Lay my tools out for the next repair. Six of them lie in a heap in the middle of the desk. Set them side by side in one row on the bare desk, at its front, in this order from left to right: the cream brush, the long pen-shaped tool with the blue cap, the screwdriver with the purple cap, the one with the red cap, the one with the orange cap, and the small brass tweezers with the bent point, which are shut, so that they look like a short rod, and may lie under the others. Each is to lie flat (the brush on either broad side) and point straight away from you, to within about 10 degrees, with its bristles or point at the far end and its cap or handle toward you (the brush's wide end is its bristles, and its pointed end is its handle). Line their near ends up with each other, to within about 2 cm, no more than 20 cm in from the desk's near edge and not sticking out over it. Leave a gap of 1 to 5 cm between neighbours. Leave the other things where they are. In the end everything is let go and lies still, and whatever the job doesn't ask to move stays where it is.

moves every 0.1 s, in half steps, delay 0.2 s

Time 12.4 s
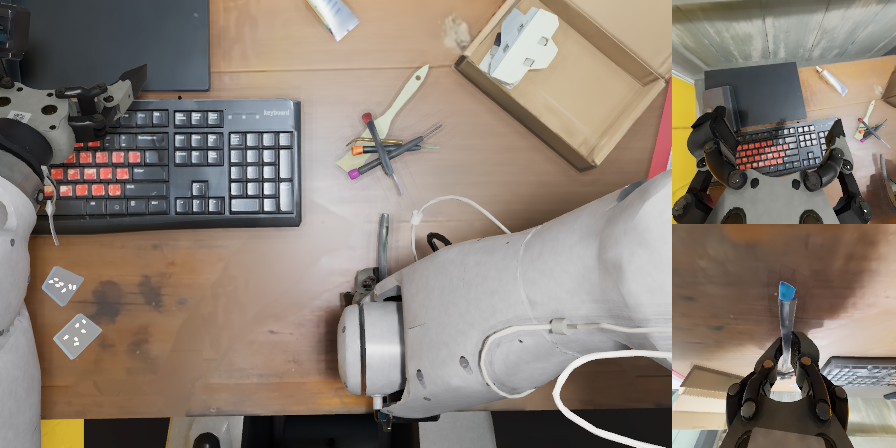C589 R510709229500600510400500494010e546578243 L436663288514561578599497484121e426654166

R498510500
R496512502
R498508500
R500504498500500500514
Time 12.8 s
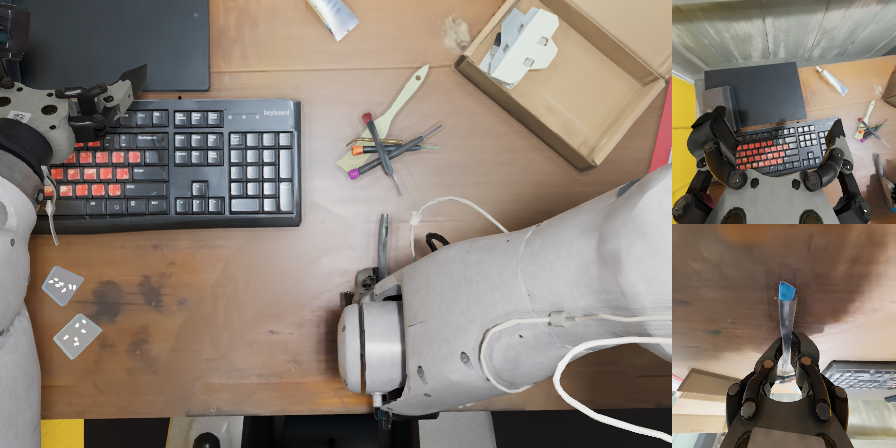C589 R510711229500600510400500494010e547581244 L436663288514561578599497484121e426654166

R500502500500500500510
R500502500500500500507
hold
hold
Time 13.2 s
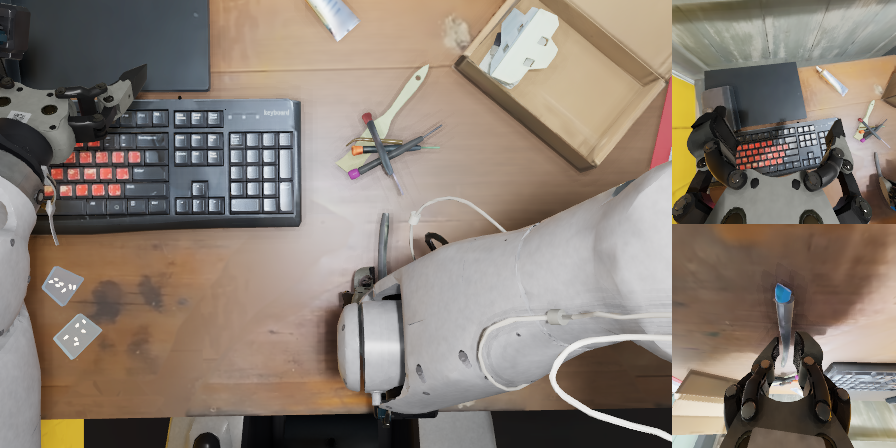C589 R510712229500600510400500494019e547582244 L436663288514561578599497484121e426654166

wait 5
R500490500
R500482500
R500458506
R501440512500498500500
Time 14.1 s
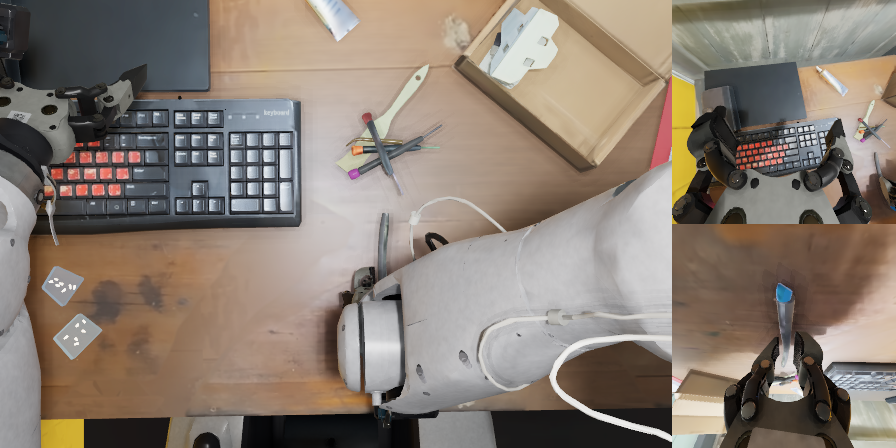C589 R510711229500600510400500494019e547581244 L436663288514561578599497484121e426654166

R500436544498486500500
R500442572496478500500
R503462592498480500500e525458492
R505480590498480500500e516478495
